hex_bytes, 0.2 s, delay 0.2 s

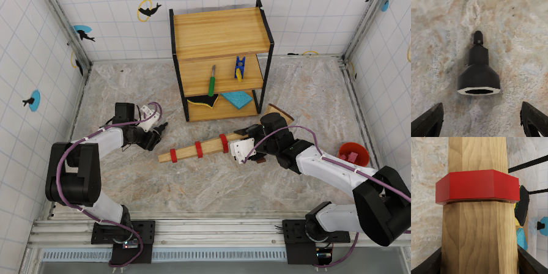R 79 830 455, -63 61 48, -16 -71 69, 54. L -236 908 525, 29 84 46, 81 4 -58, 69. Camera 951, -3 87 49, 100 4 0

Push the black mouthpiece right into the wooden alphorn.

8008008008008008009327F880D86C7EF7C77F44BF
